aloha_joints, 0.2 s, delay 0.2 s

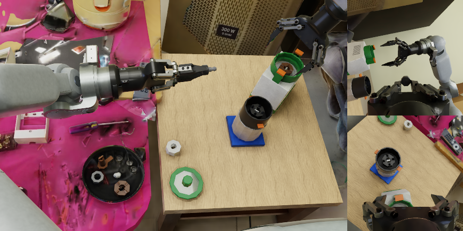R joints -130 -47 91 73 29 19 -71, 559 -199 187, -3 34 -94, 76 61 20, 96. L joints 144 45 -69 -86 -144 21 66, 477 19 248, 9 -99 9, -19 7 98, 19. Camera 3 205 869, 50 -16 -85, -9 -99 14
[2.509, 0.778, -1.202, -1.499, -2.515, 0.374, 1.156, 0.20, -2.270, -0.823, 1.591, 1.270, 0.508, 0.327, -1.242, 0.99]

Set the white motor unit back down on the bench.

[2.509, 0.778, -1.202, -1.499, -2.515, 0.374, 1.156, 0.00, -2.211, -0.931, 1.469, 1.247, 0.404, 0.332, -1.244, 1.00]
